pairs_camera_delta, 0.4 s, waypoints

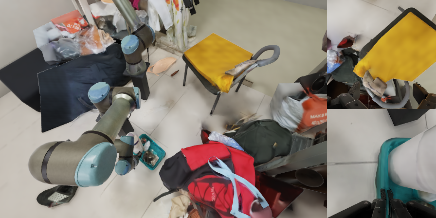R -179 347 1055, 9 17 98, 63 -78 8, 5. L 158 -489 733, 51 56 66, 30 -83 47, 88. Camera 1157, -5 -52 -86

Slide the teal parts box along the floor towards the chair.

R: position x=+11 y=-11 z=+6 rotation rx=+0.4 ry=+0.1 rz=-0.1 grip=-5
